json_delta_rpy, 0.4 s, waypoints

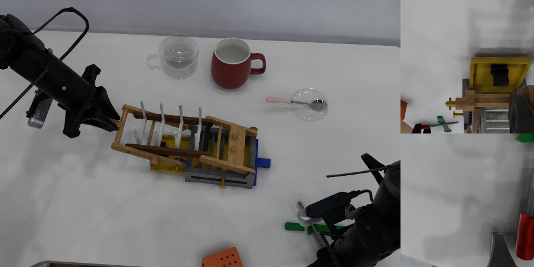R 181 -244 14, 1 0 -100, 42 -91 1, 34. L 396 171 112, -3 -53 -85, 100 -6 0, 14. Camera 8 -16 694, 54 3 -84, 5 -100 0

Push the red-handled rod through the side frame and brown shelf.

{"right": {"position": {"x": 0.9, "y": 1.3, "z": 0.1}, "rotation": {"roll": 0.0, "pitch": -0.2, "yaw": -0.3}, "grip": 0.29}, "left": {"rotation": {"roll": 0.0, "pitch": 0.1, "yaw": 0.1}, "grip": 0.12}}
